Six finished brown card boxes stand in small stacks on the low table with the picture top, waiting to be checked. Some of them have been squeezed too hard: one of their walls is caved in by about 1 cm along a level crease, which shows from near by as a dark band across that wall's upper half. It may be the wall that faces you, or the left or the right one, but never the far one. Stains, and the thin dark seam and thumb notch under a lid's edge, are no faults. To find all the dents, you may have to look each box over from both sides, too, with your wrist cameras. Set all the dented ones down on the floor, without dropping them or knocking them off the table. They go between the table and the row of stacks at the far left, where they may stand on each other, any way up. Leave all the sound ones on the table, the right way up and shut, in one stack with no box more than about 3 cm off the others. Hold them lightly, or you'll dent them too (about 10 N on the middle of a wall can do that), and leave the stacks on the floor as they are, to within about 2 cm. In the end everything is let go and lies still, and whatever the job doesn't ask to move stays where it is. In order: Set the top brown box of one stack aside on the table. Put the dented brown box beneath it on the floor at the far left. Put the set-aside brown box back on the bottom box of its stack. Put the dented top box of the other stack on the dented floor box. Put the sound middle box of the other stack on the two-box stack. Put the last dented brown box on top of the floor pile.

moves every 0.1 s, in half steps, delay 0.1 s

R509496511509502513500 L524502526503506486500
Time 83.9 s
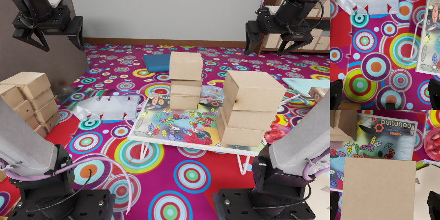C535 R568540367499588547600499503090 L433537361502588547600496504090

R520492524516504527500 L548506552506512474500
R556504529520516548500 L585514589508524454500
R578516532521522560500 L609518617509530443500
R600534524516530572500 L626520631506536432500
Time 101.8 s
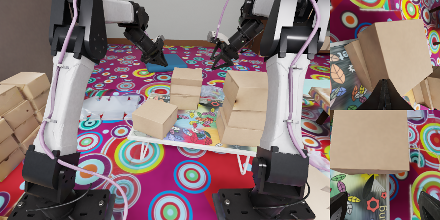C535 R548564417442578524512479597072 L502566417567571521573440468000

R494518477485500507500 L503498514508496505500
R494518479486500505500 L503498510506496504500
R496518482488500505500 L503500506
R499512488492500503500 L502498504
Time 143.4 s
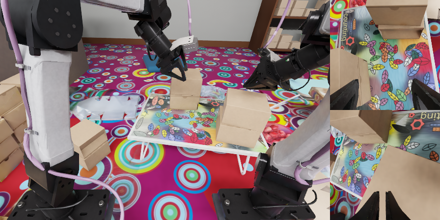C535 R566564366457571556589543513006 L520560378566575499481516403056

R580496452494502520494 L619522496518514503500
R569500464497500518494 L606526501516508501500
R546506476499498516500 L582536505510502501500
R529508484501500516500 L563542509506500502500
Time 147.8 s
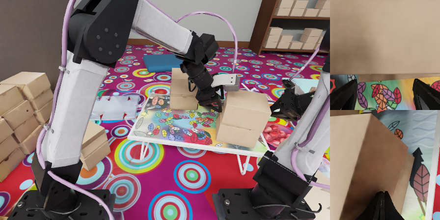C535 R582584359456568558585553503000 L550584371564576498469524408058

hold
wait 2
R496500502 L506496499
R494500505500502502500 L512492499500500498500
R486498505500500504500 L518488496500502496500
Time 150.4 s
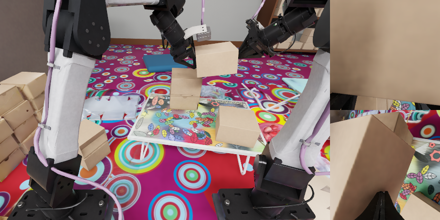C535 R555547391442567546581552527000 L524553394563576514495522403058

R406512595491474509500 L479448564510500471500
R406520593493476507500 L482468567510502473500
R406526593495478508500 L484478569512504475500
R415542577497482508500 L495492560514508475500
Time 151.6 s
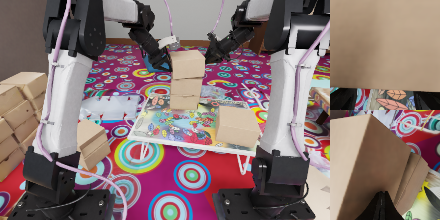C535 R536563418436568535576552539000 L505566415564573524511522403058

R498534502496496502500 L504496500506506495500
R512528499494496503500 L486492497504504498500
R526522496494496503500 L473488492
R532504497492496503500 L467470489502504500500
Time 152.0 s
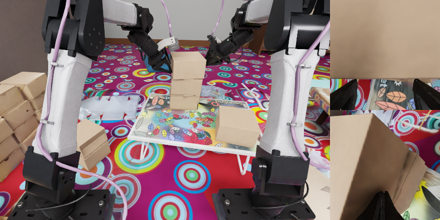C535 R537565417437569535577551538000 L505568415566572523510521403058

R534488499492498503500 L463452487
R527466510500498502500 L472432494504502498500
R515456513504498500500 L486420501508500499500
R505474512 L496428500510502497500
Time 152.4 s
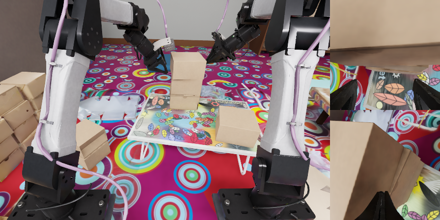C535 R541560417436569534576552538000 L500567415565573522511520403058

R503498508 L497452494506502499500
R505518506 L497472490
R507522507 L497472490
R507520511 L497472492
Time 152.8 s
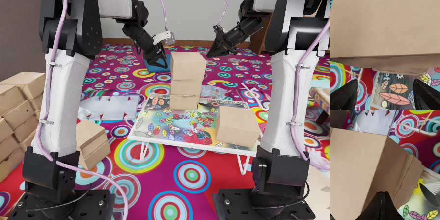C535 R541556417436568535576552539000 L500563416565572524511522403058

R507518511 L497470494
R505516510 L498470496
R503506506 L498470498
R504496504 L498476498
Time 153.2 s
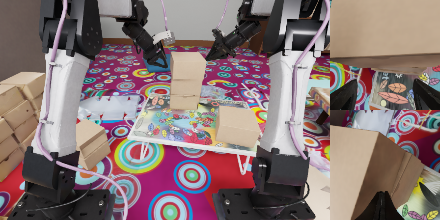C535 R541559418435569532576553538000 L500562415565573523510522403058

R504490504 L498482498
R502494502 L498488498
L498494500
hold
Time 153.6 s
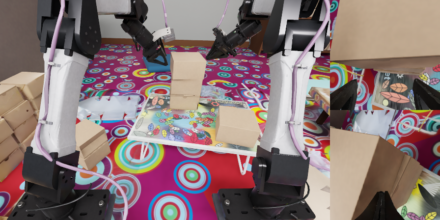C535 R541558419435568534576552539000 L500559415565572524510524403058

hold
hold
hold
hold
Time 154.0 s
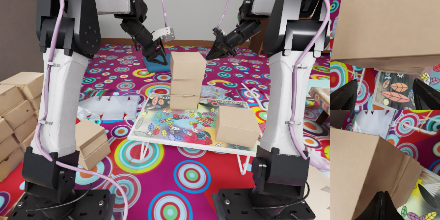C535 R541558419435569534576552539000 L500559415565572524510524403058

hold
R506478478496498500500 L507476485492496499500
R511452459492496499500 L510450471486492499500
R540434427507486487514 L536432449479484492495
R566426405522478476509 L560430429471476486495
R591448373531468464518 L586454403457470480487
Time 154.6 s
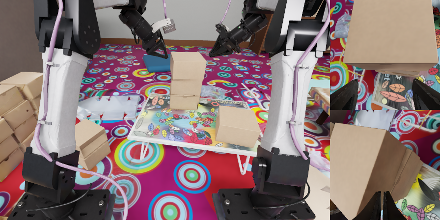C535 R545554414436570532576550542007 L501551412566571525515521403055

R602456354540462455510 L601474394448464478490
R605490348542456449521 L600514402440460475483
R605522352543450445515 L599542418438456475487
R600556360535448447523 L596570428436458477481
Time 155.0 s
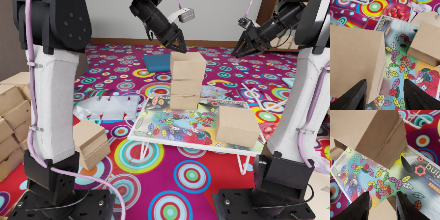C535 R563550394443574537576529559030 L517545393571568517527495404035

R599576366526446448516 L600578436436460477487
R593584373518448455521 L601582442440466477484
R590586379513452461513 L601582444444470479490
R577586398511460469515 L588582453455478482491
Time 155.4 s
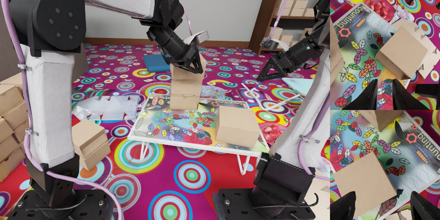C535 R580563373451580535566509574058 L531560378574567505541461417013

R565586413508468475509 L577586462463482487500
R545580440506476480509 L558596477473488492493
R534576457503482484500 L545608488476492496500
R514564471499490492500 L527610492484494503500
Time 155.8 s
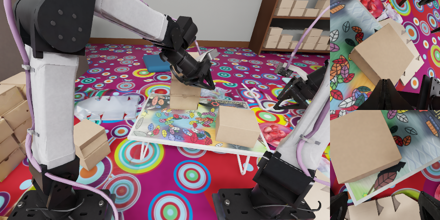C535 R590577360453582533558501581072 L541570369578563498543445428000

R504556476492496499500 L513602491488498505500
R499536484492498501500 L507572493494498505500
R499520488492500501500 L508548497
R499508488492500501500 L508538497
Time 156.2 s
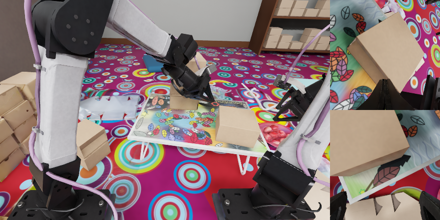C535 R591584358454583532556499583073 L542580369577563496544441432000

R497506486492500501500 L508538497
R495506486492500501500 L506540495
R495506486492500503500 L506540495
R493504485492500503500 L504538494496500506500
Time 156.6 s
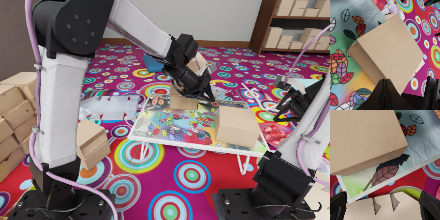C535 R592585358454583532556499583073 L542580369578563496544441432000

R493504487492500503500 L500528498
R493502489494500503500 L500514502
R493500491 L500502504
R494500496 L500500504
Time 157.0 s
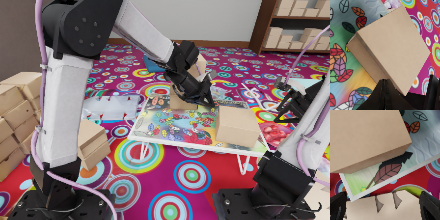C535 R592585357454584530556501583073 L543585368576564494545441433000

hold
hold
hold
hold
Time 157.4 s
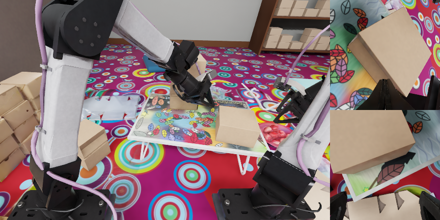C535 R591585356453583529556503583073 L543585368576564495545441433000

R503520508502500496500 L503514506504500498500
R509538517506500495500 L507528511506498497500
R506564523508502495500 L513556511506498497500
R507576531511504493500 L515578509504496498500
R495572534510504495500 L524576504
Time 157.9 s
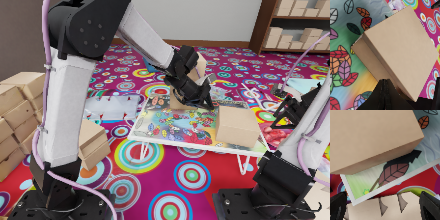C535 R590592355452583528557504582073 L543590369577564497546442432000

R489560537510504495500 L530564502
R481538537512504495500 L546538498502498496500
R477524534510504497500 L559522495502498498500
R474508526510502499500 L550506498500500498500
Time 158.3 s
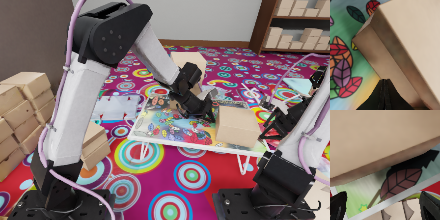C535 R585603356452583527557506582073 L547603367575566496547442433000

R472494518512502499500 L540490507502502496500
R471488510512502499500 L524482522502502494500
R466482503512502499500 L520482526502502494500
R469480507512500499500 L521482518500506494500
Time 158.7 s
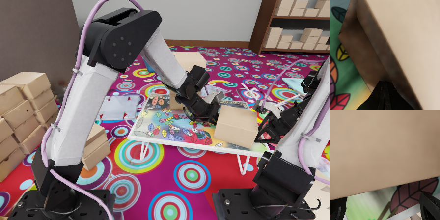C535 R581605354452584526557507582073 L553604367575566497547443433000

R475480510514498501500 L521478508499508492500
R503484506512500497500 L503486508496506496500
R518486496508498495500 L491490513496504496500
R518486497508498497500 L491490511498504496500
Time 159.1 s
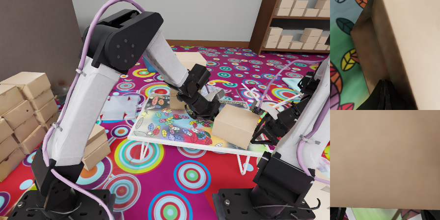C535 R578605353452584527557506582073 L554604369575566497547443433000

R514486501508498497500 L493490509
R507488507508496497500 L498492506
R505488510508498495500 L500492504
R507488511508498495500 L500492504
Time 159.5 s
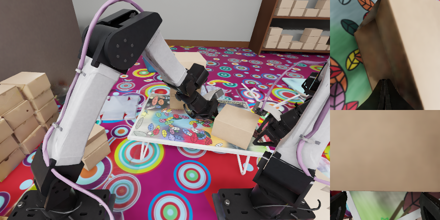C535 R579605351452583527557506582073 L553604370576565497547442433000

R507488511508498497500 L500492504
R507488511506498497500 L500492504
R507488511506500497500 L500494504
R505488510506500497500
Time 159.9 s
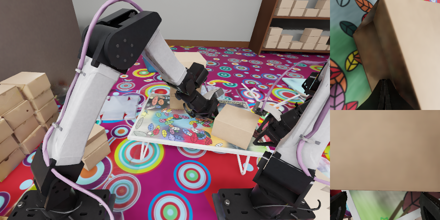C535 R579605351452584527556505583073 L553603370576564495545442433000

R505490508
R503494506
R502498504
hold
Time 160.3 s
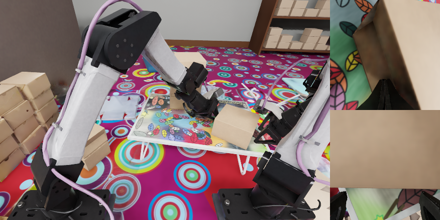C535 R580603352453584529556502583073 L553603370576564495545441433000

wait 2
R494502505 L506500499
R489502509500504502500 L512500497500496500500
R485502511 L519502494
R481502514 L521502492
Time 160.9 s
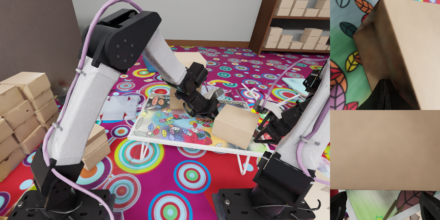C535 R580603353453583530556502583073 L553603370576564495545441433000

R477500512502502504500 L525500486502498498500
R473498510503502506500 L530494478502502496500
R471496506503502510500 L528488474500504496500
R467490505503500512500 L531484466499508494500
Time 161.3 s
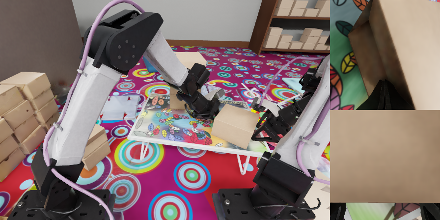C535 R579603355454583530557502582073 L554603370576565495546441434000

R465486505503500514500 L531480460497510494500
R463480505505500516500 L532476456497512494500
R458464501503500518500 L526464454495514494500
R454452498500502520500 L518452451493514493500
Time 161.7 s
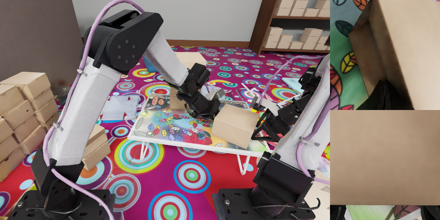C535 R578602355454583531557501582073 L554603369576565495546441434000

R438430495498502522500 L498430450493514493500
R424414492496502522500 L480406446493514493500
R402406492496502522500 L452382446497510492500
R386404493498500522500 L432374446499508490500
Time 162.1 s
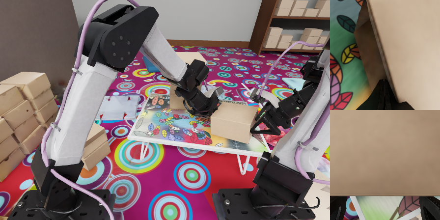C535 R574593354453583531557501582073 L551598368574566494548440436000

R378416498498496520500 L416390445501506490500
R379430504500496520500 L414406447499504490500
R384448515503494518500 L418424453499502488500
R390458523505494516500 L421436457499502488500
